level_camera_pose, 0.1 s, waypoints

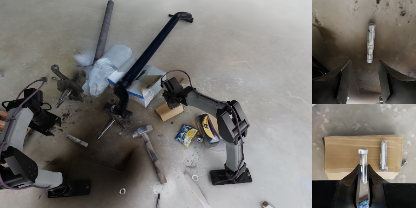R 71 866 536, -27 84 47, 86 0 51, 11. L -521 789 349, -24 97 9, 39 2 92, 46. Camera 945, -1 85 53, 100 1 0
R518717384473584547586500551011 L370697337476597509539502592046

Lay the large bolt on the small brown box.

R518715384472583548586499552000 L370697337476597508539502592046
